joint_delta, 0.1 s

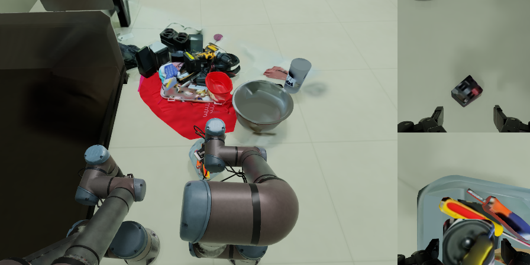R joints 90 -92 138 -135 -90 54, 366 -92 53, 0 0 -100, 83 56 0, 85. L joints 88 -115 152 -126 -90 -12, 244 325 59, 0 0 -100, -15 99 0, 71. Camera -135 -47 1066, 56 2 -83, 1 -100 -2

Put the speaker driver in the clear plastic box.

R500485492524500500503 L500500500500500500501
